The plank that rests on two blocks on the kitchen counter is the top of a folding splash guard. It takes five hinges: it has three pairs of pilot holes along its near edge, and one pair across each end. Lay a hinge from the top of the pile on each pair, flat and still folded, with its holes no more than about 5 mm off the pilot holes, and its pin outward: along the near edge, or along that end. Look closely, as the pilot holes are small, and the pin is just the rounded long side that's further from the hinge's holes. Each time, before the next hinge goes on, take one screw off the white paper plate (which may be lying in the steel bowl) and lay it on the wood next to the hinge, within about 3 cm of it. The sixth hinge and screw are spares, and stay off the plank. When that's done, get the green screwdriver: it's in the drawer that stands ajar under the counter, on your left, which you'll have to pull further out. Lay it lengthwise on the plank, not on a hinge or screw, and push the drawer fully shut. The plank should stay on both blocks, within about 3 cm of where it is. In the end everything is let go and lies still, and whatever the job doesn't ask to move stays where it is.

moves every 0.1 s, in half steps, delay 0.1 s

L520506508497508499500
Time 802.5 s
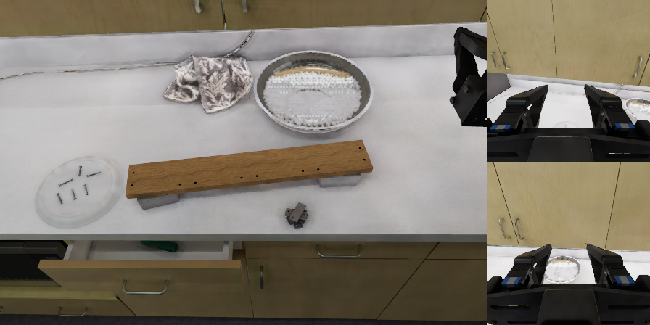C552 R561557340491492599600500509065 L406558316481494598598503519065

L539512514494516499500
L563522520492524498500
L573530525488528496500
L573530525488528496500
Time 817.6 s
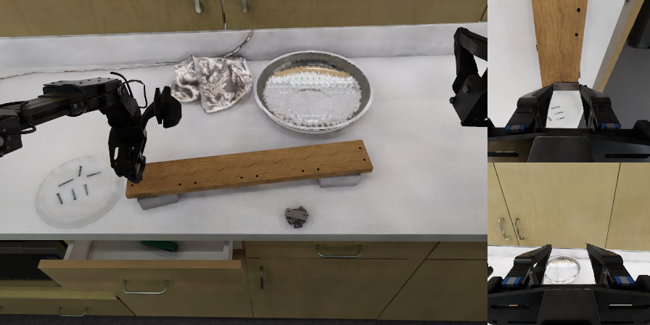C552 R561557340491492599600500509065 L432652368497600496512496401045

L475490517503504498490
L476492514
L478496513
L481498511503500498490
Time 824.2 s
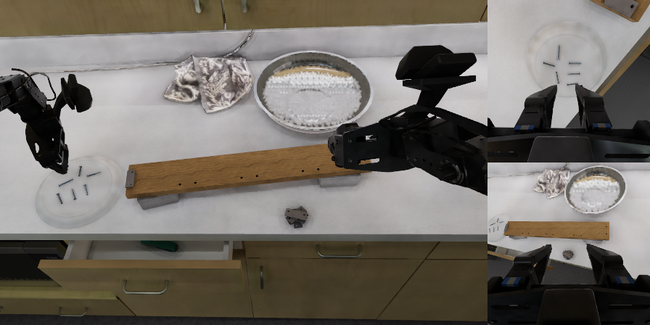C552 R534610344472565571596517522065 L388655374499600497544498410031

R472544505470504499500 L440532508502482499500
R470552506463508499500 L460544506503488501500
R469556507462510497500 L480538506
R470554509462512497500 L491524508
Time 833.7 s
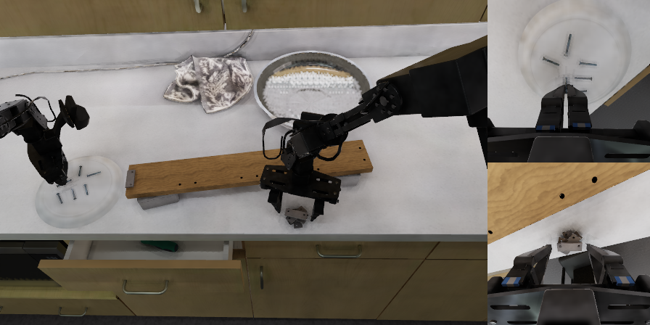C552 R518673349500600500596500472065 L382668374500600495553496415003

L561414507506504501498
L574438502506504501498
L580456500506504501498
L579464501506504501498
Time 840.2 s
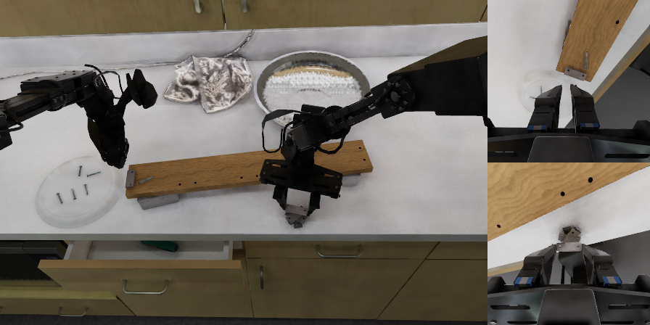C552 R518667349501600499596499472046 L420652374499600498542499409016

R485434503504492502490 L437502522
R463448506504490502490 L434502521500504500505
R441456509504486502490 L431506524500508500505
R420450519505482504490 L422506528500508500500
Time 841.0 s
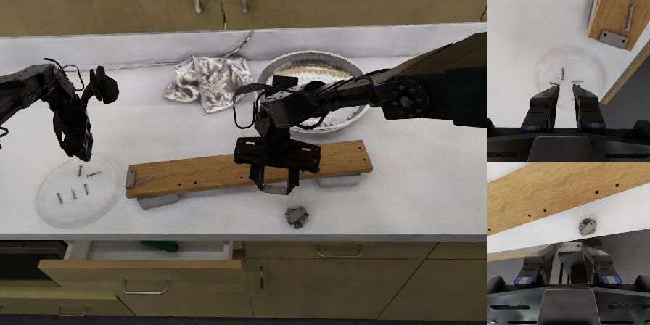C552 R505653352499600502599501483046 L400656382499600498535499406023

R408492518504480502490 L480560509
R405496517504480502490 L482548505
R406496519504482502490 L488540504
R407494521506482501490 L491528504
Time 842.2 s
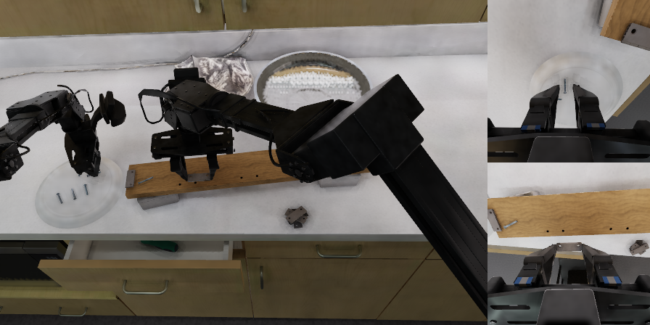C552 R468654361497600504600503508046 L399671383499600498532498405023

R467492508504496502490 L493500500
R467494506 L496500501
R469492504
R469490504505498504490
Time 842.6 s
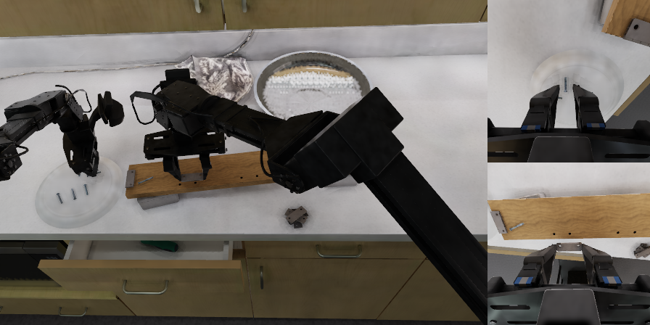C552 R464655362497600504600502509046 L398671383499600498532499405023

R473494504
R480498502
R482496503
R484492501
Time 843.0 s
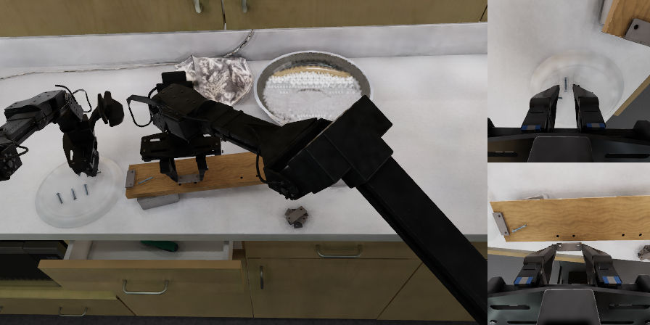C552 R462657362497600505600502509046 L398671383499600498532499405023

R484486501
R484486501
R484486501
R484484501
R487488499
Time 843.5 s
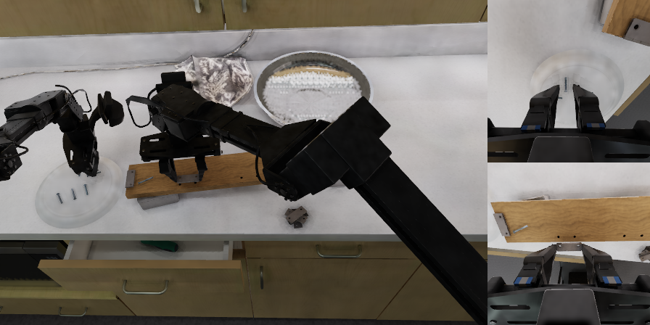C552 R461657362497600505600503509046 L398671383499600498532499405023

R493492500
R497492502
R498492504
R499494503
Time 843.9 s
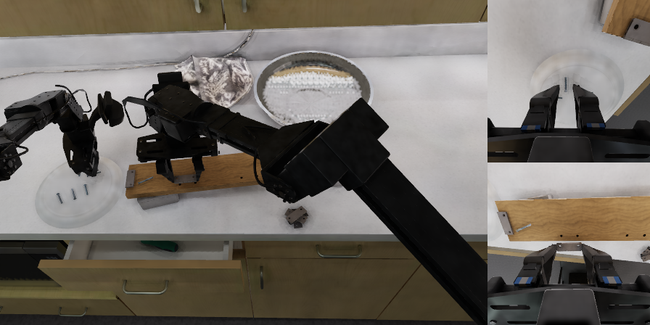C552 R460656362496600506599503510046 L398671383499600498532499405023

R499494503
R499494503
R498496501
R501496502
R499496503
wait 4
R499506503 L497506499500502500494
R500514507 L500512500500502500494
R500514507 L500510500
R503526501 L500510500
R507536500 L498510501
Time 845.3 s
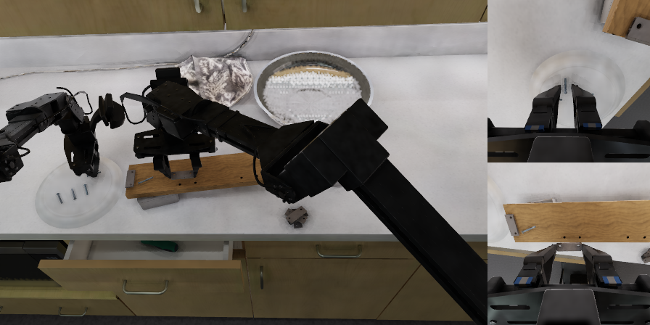C552 R459655363495600508599505510046 L398672383499600498531499405018

R506534498 L500510500
R507534500 L500510500
R506536498 L500510500
R509536499 L500508500
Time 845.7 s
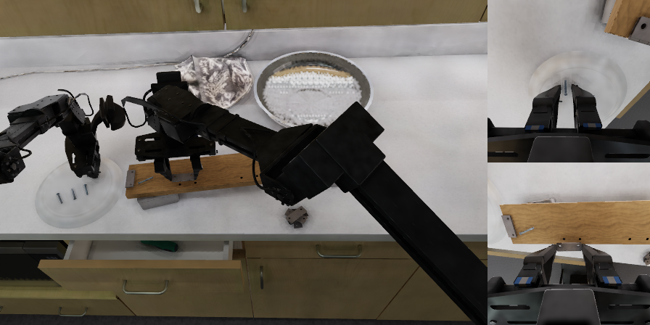C552 R459657363495600507599504510046 L398673383499600498531499405018

R509534499 L500508500
R509532499 L501508497
R508528497 L501508497
R509524499 L499508496
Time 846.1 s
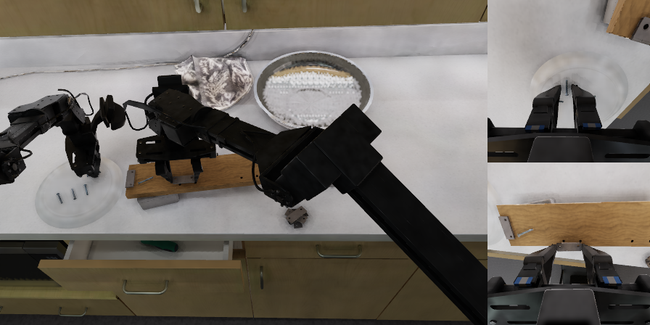C552 R459659363495600507599505510046 L398673384499600499531499405018

R509522499 L499508496
R509522499 L499508496
R509522499 L501506497
R506516498 L502506496
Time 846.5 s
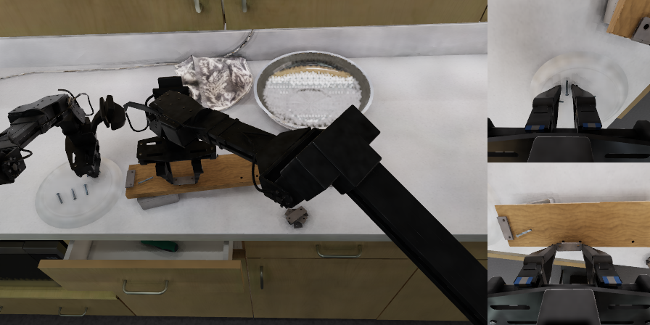C552 R459660363495600507599504510046 L398673384499600499531499405017

R506510501 L501506497
R503504501 L499506496
L501506497
L499506496
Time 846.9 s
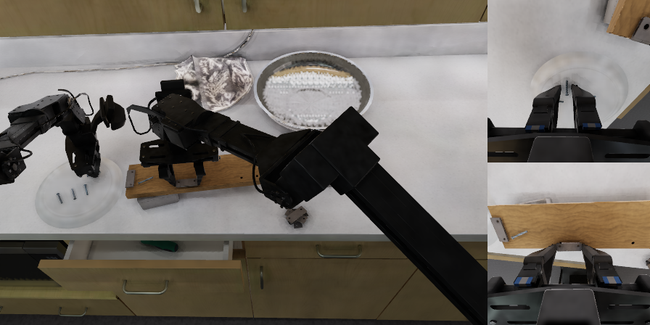C552 R460662363496600506599504510046 L397673384499600499531499405017

L502506496
R499500498500498500514 L499502496
R499500498500498500513 L502498496
R499500498500500500509 L502500496499500498491
L499500496499500498491
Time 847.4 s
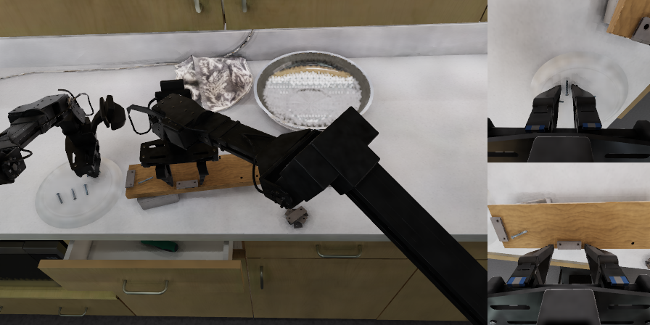C552 R460662363496600506599504511057 L397673384499600499531500405016

L501500494497500499495
L501500494
L500502493
L499500496
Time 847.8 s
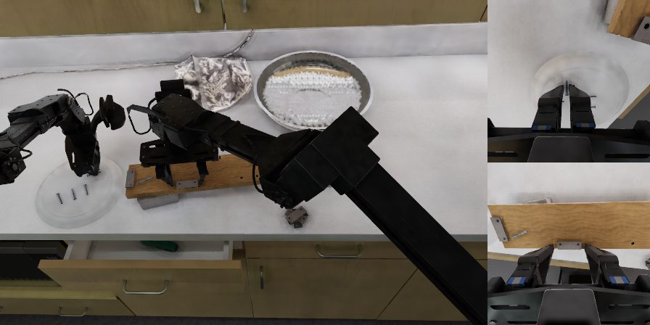C552 R460662363496600507599504511057 L397673384499600499531499405008

R506476498 L501500497500498500492
R509452496 L499502496499498498492
R538448491500494500500 L501500497
R561448489500488500500
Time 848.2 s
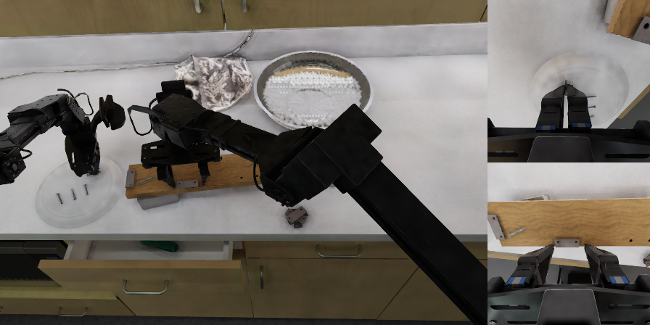C552 R462661362497600505599502511057 L397673384499600499531499405002

R570460493500488500500 L502500496
R575472492500484500500 L501486497
R579480487500480500500 L499470498
R581484483500478500500 L498454501
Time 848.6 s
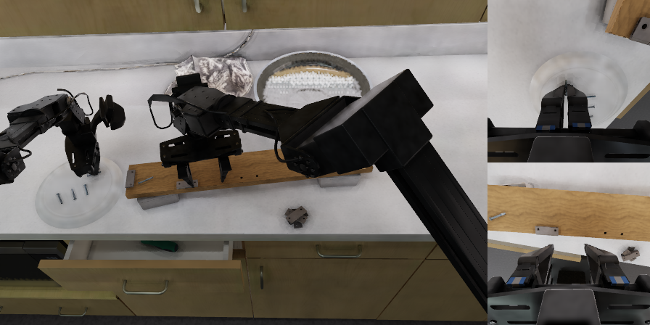C552 R474657360498600504598501521057 L398673383500600498531498405002

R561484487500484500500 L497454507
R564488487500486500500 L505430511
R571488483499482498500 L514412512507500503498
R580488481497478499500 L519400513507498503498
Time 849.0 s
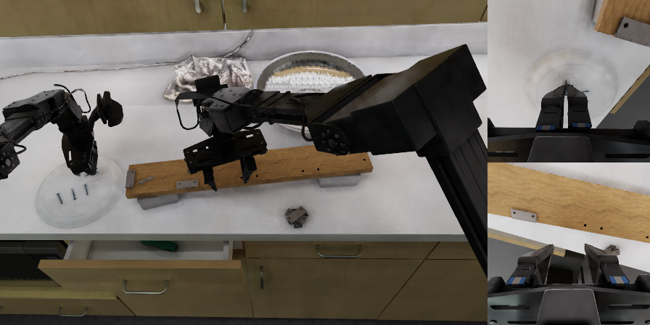C552 R486656357498600504594501533057 L398668381500600495532496405002

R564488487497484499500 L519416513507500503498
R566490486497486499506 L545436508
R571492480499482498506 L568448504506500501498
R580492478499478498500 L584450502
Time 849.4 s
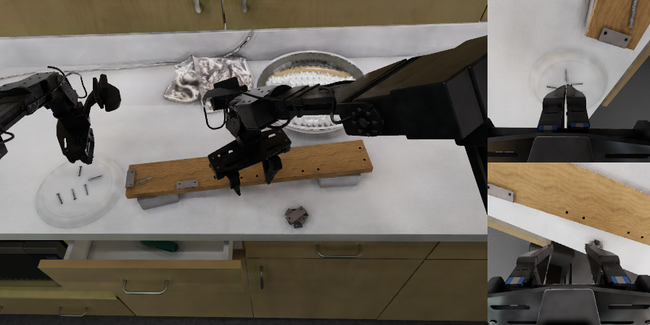C552 R498655355499600502590500544061 L402659380500600496534496406000

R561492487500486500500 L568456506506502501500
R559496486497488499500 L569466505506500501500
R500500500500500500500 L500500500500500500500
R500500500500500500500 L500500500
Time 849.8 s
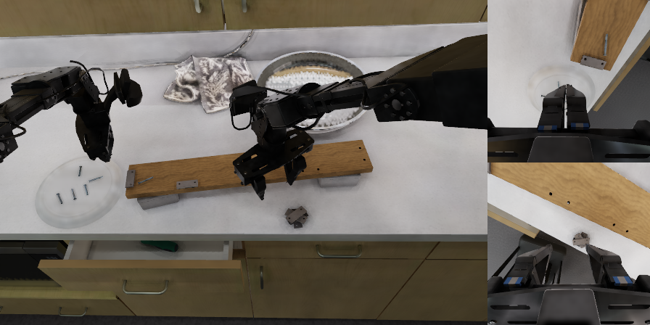C552 R508655353499600501585500552062 L413655379500600495534495406000

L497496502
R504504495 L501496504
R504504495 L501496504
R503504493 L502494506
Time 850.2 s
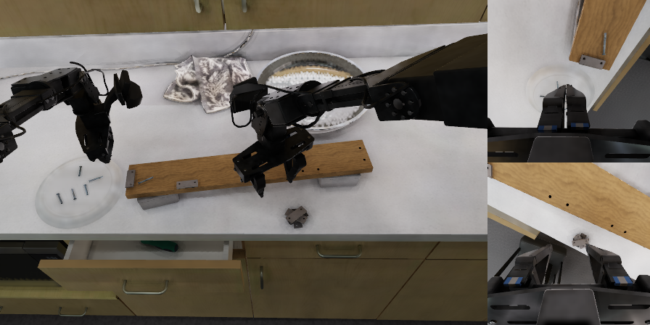C552 R507654354499600502586500552062 L412656378500600494534495406000

R522504487 L483500507503498501514
R544504479 L466504507503498501508
R557510477497492499500 L444518510506498501518
R562518481497486499500 L428534511508496502513
R547518484497488499500 L438530512507496503508
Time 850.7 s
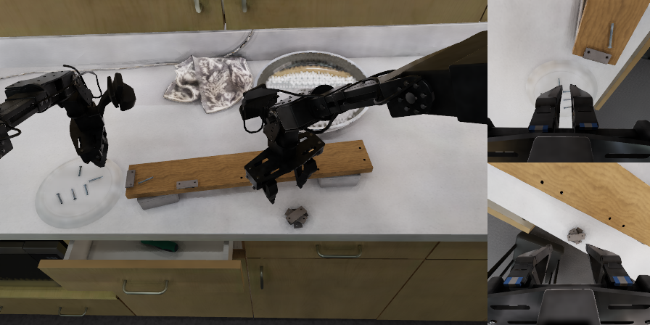C552 R514656351499600501583500556062 L407658378500600495535496406016

R528530488497492499500 L456536511506496501508
R514544488497492499500 L475542510506500501507
R509554489497494499500 L487540509
R511562485495498496500 L492534510
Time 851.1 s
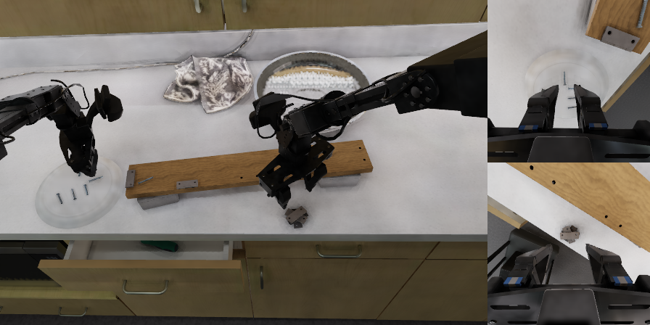C552 R518661351499600502579500561062 L400665379500600497537498407027

R510542486 L492516510
R508538487 L492510510
R508538490 L491508508
R504532492 L494506509
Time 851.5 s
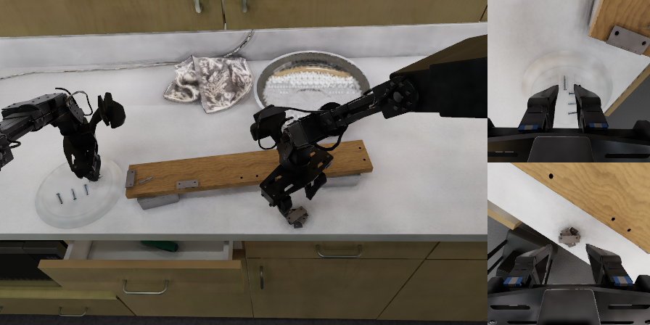C552 R518667350500600501579500562062 L400669379500600497537498407027

R503528493 L494502509
R502526496 L494498509
R502524496 L494498509
R502522496 L494498509
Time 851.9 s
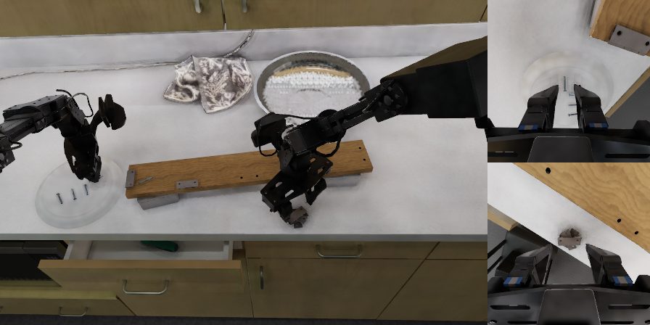C552 R519671349500600500579500562062 L400670379500600498537498407027

R502524496 L494498509
R502520496 L495498506
R502520496 L497498502
R502520496
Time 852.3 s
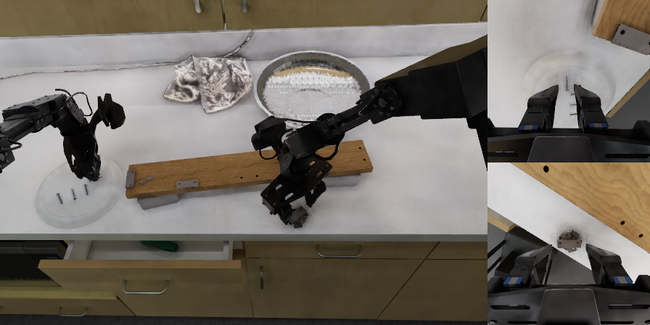C552 R519673349500600500579500562062 L399670380499600498537499407027

R502518496
R502512496
R501508497
R502510496
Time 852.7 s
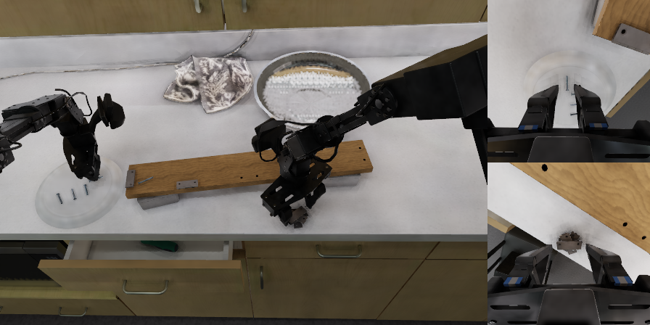C552 R519674349500600500579500562062 L399670380499600499536499407027

R502510496
R502510496
R501506497
hold
hold
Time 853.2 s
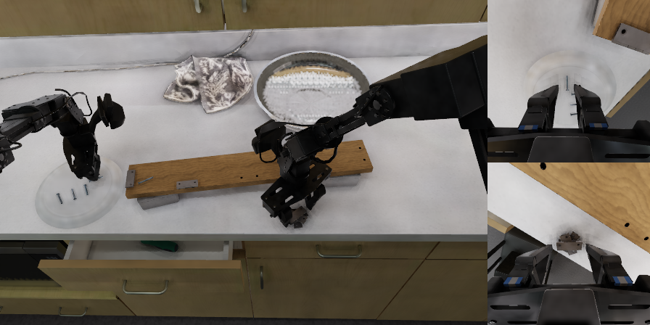C552 R519675349500600500579500562062 L399670380499600499536499407027

hold
hold
L499502498500498500490
L497506495500496500490
L495510493500496500492
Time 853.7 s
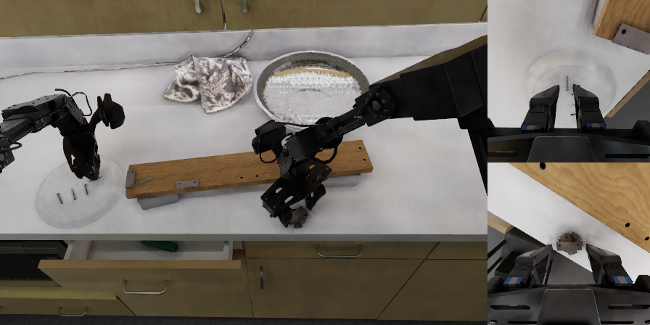C552 R519675349500600500579500561062 L399670380499600499536499407021

L496514491
L498514494
L498514494
L502514492
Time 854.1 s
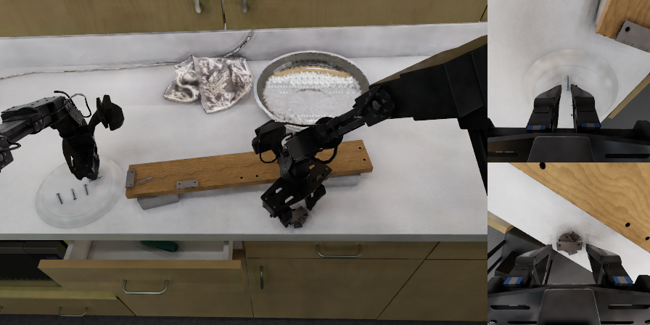C552 R519675349500600500579500561062 L398671380499600500537500407016

L500512493
L501510494
L502510492
L500508493
L501508494
L500508493
L501508494
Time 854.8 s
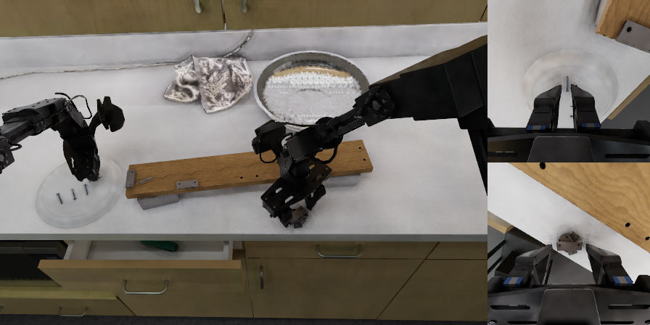C552 R519675349500600500579500561062 L398672379499600500537500407016

L501506497
L501508497
L499510498
L500510500
